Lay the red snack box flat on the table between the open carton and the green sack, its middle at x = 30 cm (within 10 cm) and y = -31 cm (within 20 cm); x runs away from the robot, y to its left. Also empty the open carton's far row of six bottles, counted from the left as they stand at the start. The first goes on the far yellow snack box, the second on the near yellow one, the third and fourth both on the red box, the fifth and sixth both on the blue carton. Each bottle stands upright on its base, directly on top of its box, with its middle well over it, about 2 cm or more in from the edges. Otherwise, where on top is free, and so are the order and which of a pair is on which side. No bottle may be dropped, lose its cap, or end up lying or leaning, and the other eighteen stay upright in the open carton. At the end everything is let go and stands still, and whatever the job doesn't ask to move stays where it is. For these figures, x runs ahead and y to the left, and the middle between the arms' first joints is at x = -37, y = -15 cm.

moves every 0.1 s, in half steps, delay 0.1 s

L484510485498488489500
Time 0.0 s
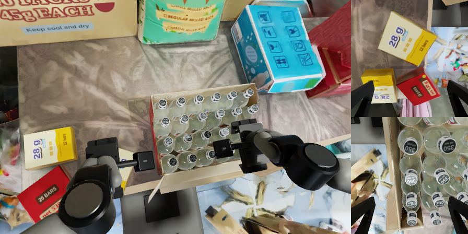C571 R569643265500600500484500599089e633556222 L480644249500600500517500402090e434556186

L467520466495476479500
L434538436491454466500
L416552417489442456500
L395558412487434455500
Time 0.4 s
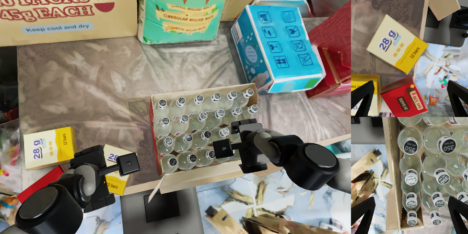C571 R569643265500600500484500599089e633556222 L474648242521598500536492407090e434552179

L397554412487436455500
L407550412487438453500
L412554406486438451500
L414552409486438451500
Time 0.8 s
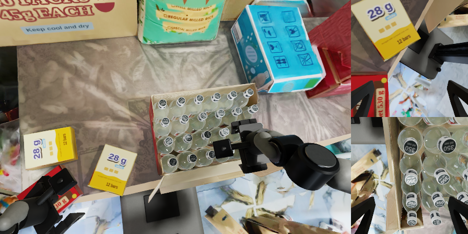C571 R569643265500600500484500599089e633556222 L453660226555583512568464436090e435547170

L417552411486438451500
L419552412486440451500
L423556412488440449500
L434558420490440448500
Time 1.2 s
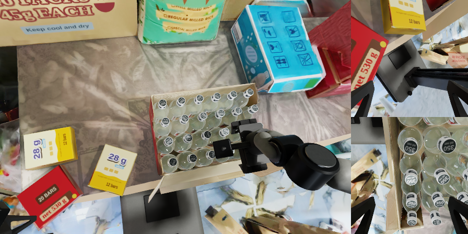C571 R569643265500600500484500599089e633556222 L436668211569565531572439468090e433555171

L438562423488442447500
L452566447490442450500
L465570466492440450500
L487578480492440448500
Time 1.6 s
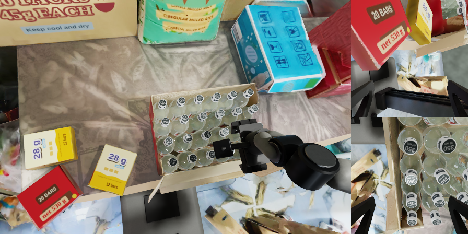C571 R569643265500600500484500599089e633556222 L421680199568540562548413504090e433581173

L496584489490440448500
L506572499493450456500
L514560500495462467500
L513534496497482481500
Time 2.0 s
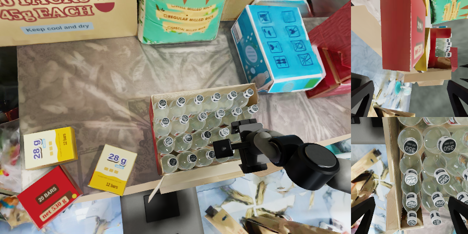C571 R569643265500600500484500599089e633556222 L419693199552526581519404519090e439603172

L508514487499496494500
L504502487
L498496498
L498496500
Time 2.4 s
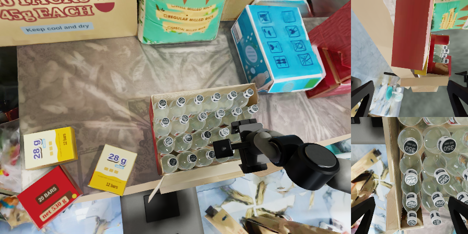C571 R569643265500600500484500599089e633556222 L421696198550524583512403521090e441609169

L496496499
L496496499
hold
hold
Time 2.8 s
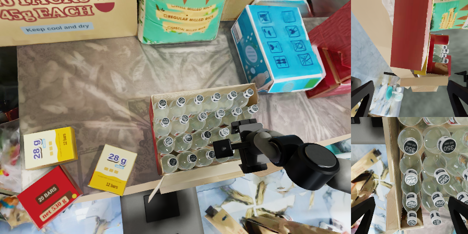C571 R569643265500600500484500599089e633556222 L420696198550524583512403521090e441608170

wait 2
L504504523
L509510544
L515514571
L519516580e501506508
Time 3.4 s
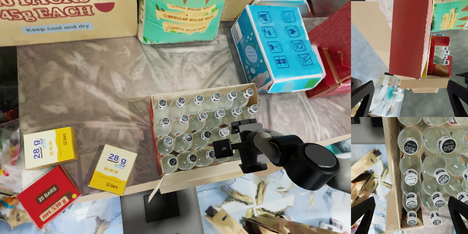C571 R569643265500600500484500599089e633556222 L421697204550525583513403522090e441608171

L520516584502500498495e505510507
L518516574500500500495
L519520546496500499492
L514512537498500498495
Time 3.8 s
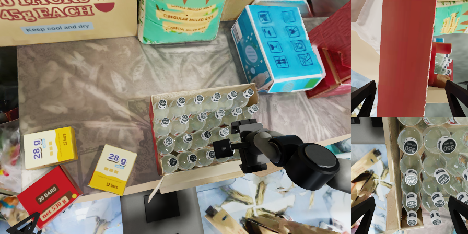C571 R569643265500600500484500599089e633556222 L423699218549524583513403521084e442610173

L503504521500500500460
L499504508500500502460
L500504502500500502460
L502504502500500502460
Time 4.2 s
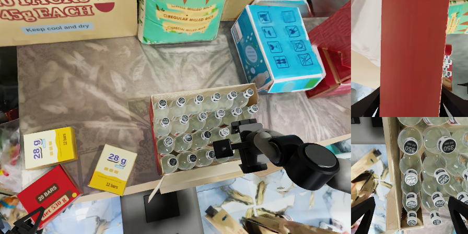C571 R569643265500600500484500599089e633556222 L424700221550524583512403520050e443611175

L504506501498500500460
L502506500498500500460
L504508501498500502460
L504484499
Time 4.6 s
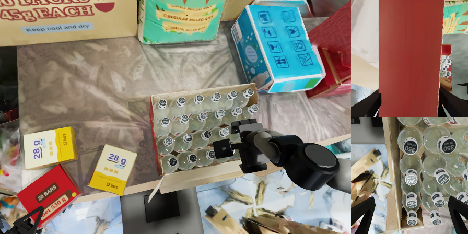C571 R569643265500600500484500599089e633556222 L424699221550523584512403520048e442610175

L502460498
L493422491496504501460
L484396487495506503460e447372479
L492388509502506502460e458376497
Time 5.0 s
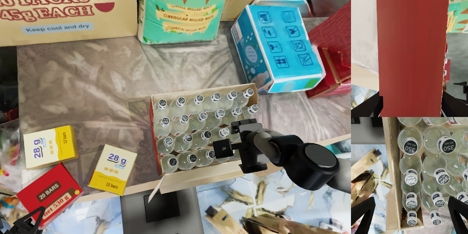C571 R569643265500600500484500599089e633556222 L427691221551524582511403522043e436597171

L500396535503506505460
L531434570
L552462604504502501490
L567478623
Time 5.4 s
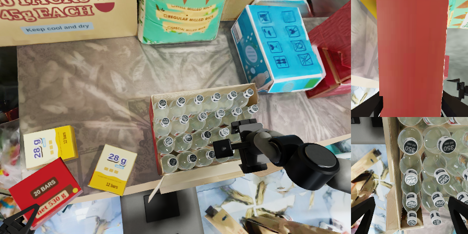C571 R569643265500600500484500599089e633556222 L431676228554528579515404524042e431580172

L572484626504502499490
L574484630
L573478636509500497490
L575476634509500497490
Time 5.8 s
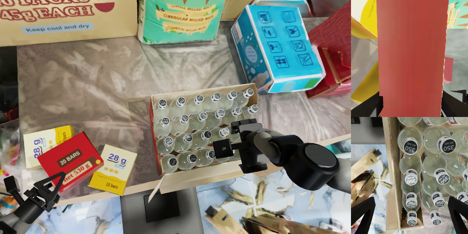C571 R569643265500600500484500599089e633556222 L447677253555530578517405525042e432584176

L577478632507500497490
L579478633507500497490
L577476636507498495490
L575478632505490497490
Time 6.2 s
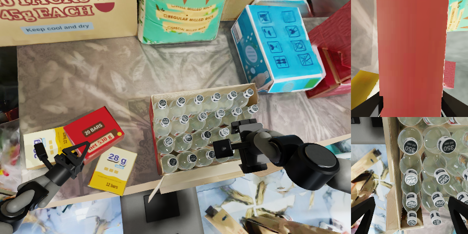C571 R569643265500600500484500599089e633556222 L462677276555531578518405526042e436595182

L576482630505480497490
L576484628505468497490
L579490625503458496490
L580494619501450496490
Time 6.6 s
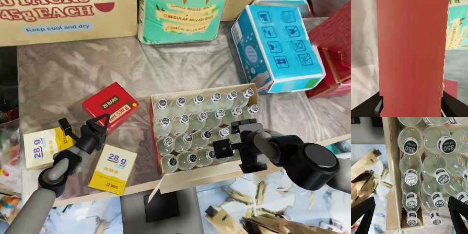C571 R569643265500600500484500599089e633556222 L472678297539534586515406530042e444607190

L586494616499444494490e612602545
L585498613499444494490e638596559
L577504608501444496490
L560510581500468498490
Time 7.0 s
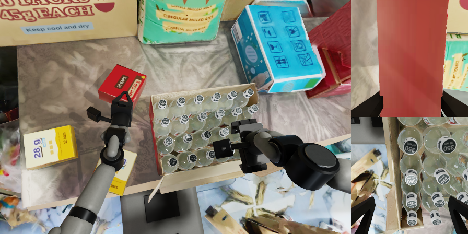C571 R569643265500600500484500599089e633556222 L487684320497539592500408539042e466623201

L542496566507488497490
L513478547510498500490
L496476526508498501490
L498478514508500501490
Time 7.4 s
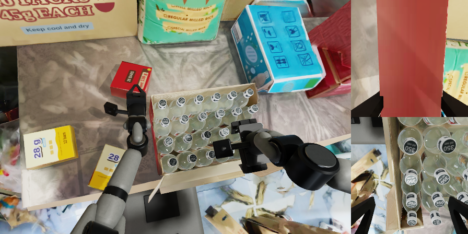C571 R569643265500600500484500599089e633556222 L493686326493539592497408539042e478625210

L496480512508500501490
L494480513508500501490
L496480512506500501490
L496484510
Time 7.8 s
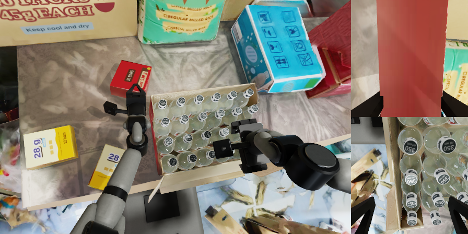C571 R569643265500600500484500599089e633556222 L492685327493538592497407538042e478624210

L499488508
L499492506
L499494504
hold
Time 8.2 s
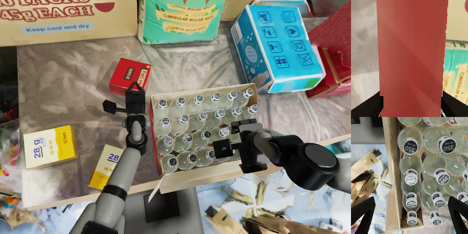C571 R569643265500600500484500599089e633556222 L492684328493537593497407537042e478624210

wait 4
L500510498
L501522494
L502532490
L506532489
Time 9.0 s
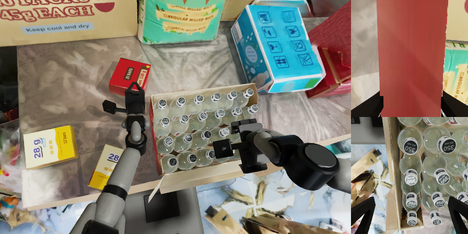C571 R569643265500600500484500599089e633556222 L491685328493536593498407536042e479624211

L505534493498500500516
L505538495498500500516
L505538493498500500528
L503538492496500499516
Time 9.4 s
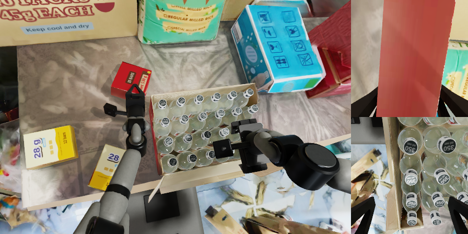C571 R569643265500600500484500599089e633556222 L492691328493535593498406535063e481624212

L503532470488500498508
L504522450480498499500
L505522434474500498500
L499538421470500497500e469524442
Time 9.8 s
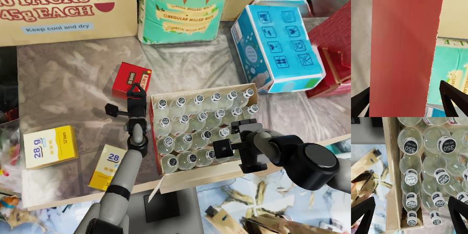C571 R569643265500600500484500599089e633556222 L494689324494541591497409540071e479625209

L465542431476504500500e461514451
L439534449484508499500
L399524463488512502493
L382524466488516502493
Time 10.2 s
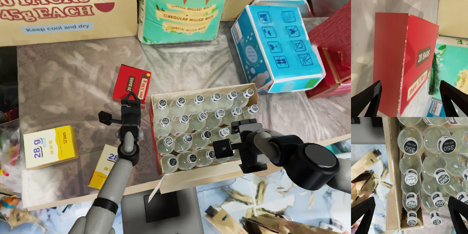C571 R569643265500600500484500599089e633556222 L487692317499548588499412548070e472626203

L379528470486518502488
L383530474483520503492
L422534493481526503470
L456538511481530503474e533442607
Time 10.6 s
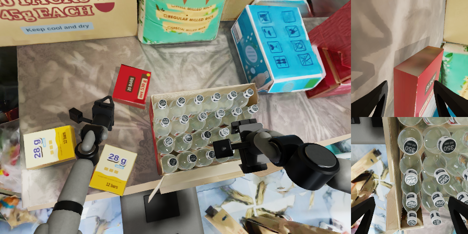C571 R569643265500600500484500599089e633556222 L466695314513555583509416554049e462618206

L514524525486520502487e555458598
L570514530490510496500
L595514524494506497500
L582520509494498497500
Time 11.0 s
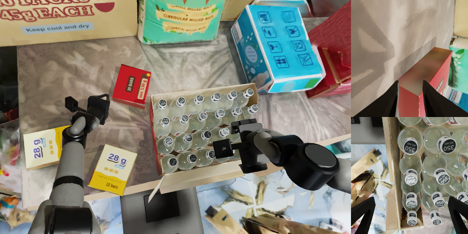C571 R569643265500600500484500599089e633556222 L468696321521559578517420557029e469610221

L573526500492494499500
L577526499492494499500
L595522502494498497500
L592520505495496495500
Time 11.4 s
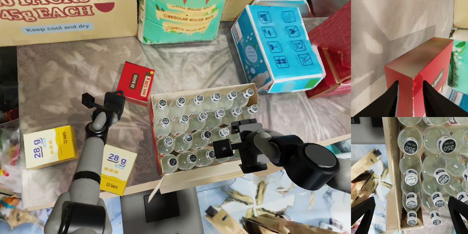C571 R569643265500600500484500599089e633556222 L482697325518560578516420557029e475612223

L579522501494496497500
L571522498492498499500
L550524490492498499500
L539524486492500499500
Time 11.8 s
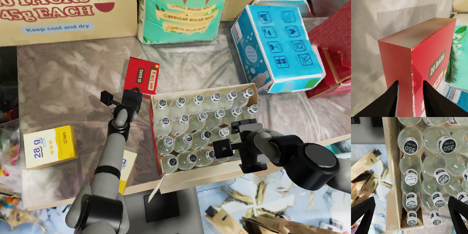C571 R569643265500600500484500599089e633556222 L496697328518560578514420558029e482613225

L516522486494500501500e513494508
L507520485494498501500
L501518484
L501520484
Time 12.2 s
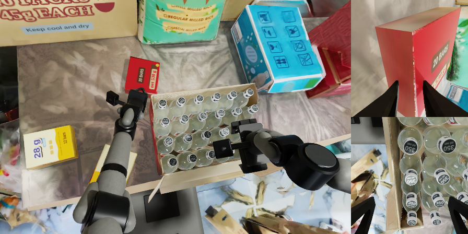C571 R569643265500600500484500599089e633556222 L498697329518560578514420558029e484612227

L501520482494500499500
L497524479494500499500
L498516486
L500514488
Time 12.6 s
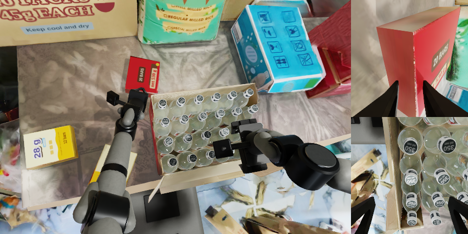C571 R569643265500600500484500599089e633556222 L498698328518560578514420558029e484612226

L500510490
L499510492
L499510492
L499508494
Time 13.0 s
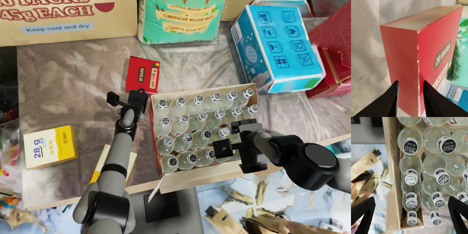C571 R569643265500600500484500599089e633556222 L498698328518560578513420559030e484612226

L501506496
L501504496
L499504496
hold
L500504498
hold
L498504498
L498504498
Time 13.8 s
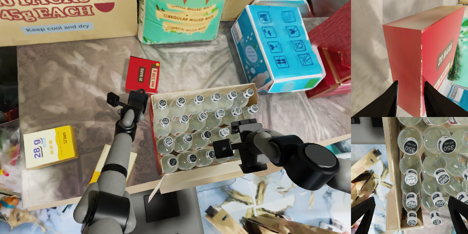C571 R569643265500600500484500599089e633556222 L498698328518560578513420559031e484612226

L498502498
L498504498
hold
hold
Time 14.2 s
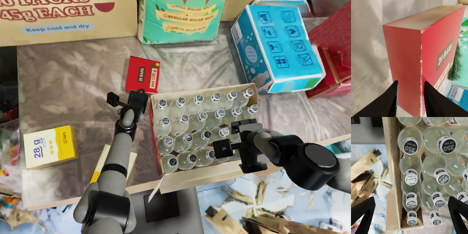C571 R569643265500600500484500599089e633556222 L498698328518560578513420559031e484612227

L498502498
L496502497
L508502503
L515502507
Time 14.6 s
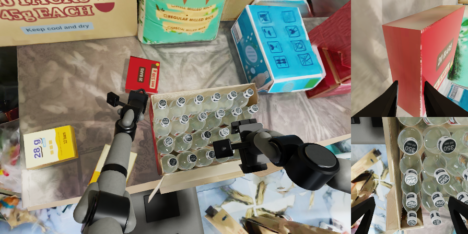C571 R569643265500600500484500599089e633556222 L498698328518560578514420559031e485611227

L510504504
L508504499
L507504497
L507504495
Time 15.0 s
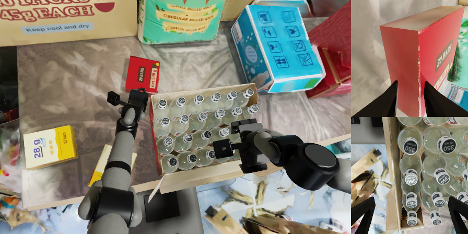C571 R569643265500600500484500599089e633556222 L499698329517561578513420559031e487610229

L507504497
L507504497
L507504495
L505504495
